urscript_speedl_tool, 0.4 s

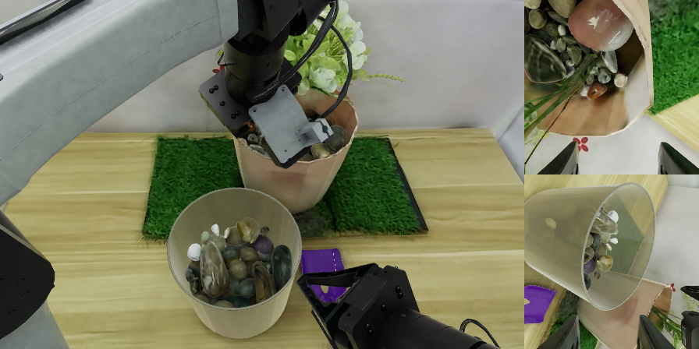R 65 342 113, -54 61 58, -44 -79 43, 38. L -8 332 362, -4 90 43, -76 25 -60, 49. Camera 557, 3 79 61, 100 -3 0

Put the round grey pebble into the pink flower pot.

speedl(in_tool([0.004, -0.004, 0.001, 0.01, -0.01, -0.01]), a=5) # right
rq_move(155) # right
speedl(in_tool([-0.087, 0.033, 0.057, -0.16, 0.11, -0.18]), a=5) # left
rq_move(128) # left
